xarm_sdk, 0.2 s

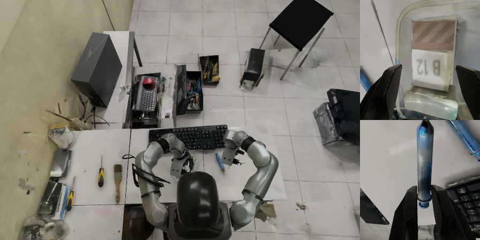R 273 -199 110, -13 -27 -95, 45 84 -30, 13. L 216 39 84, -30 -18 -94, 28 92 -27, 59. Camera 15 49 1096, 40 1 -91, -2 -100 -2
right.set_servo_cartesian([272.8, -198.9, 109.6, -162.4, 0.7, 152.2])
right.set_gripper_position(139)
left.set_servo_cartesian([216.4, 38.8, 83.5, -164.0, -12.8, 159.2])
left.set_gripper_position(615)

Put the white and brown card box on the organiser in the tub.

right.set_servo_cartesian([272.9, -198.8, 109.8, -162.4, 0.7, 152.1])
right.set_gripper_position(0)
left.set_servo_cartesian([213.9, 37.9, 96.9, -163.6, -13.6, 159.1])
left.set_gripper_position(604)
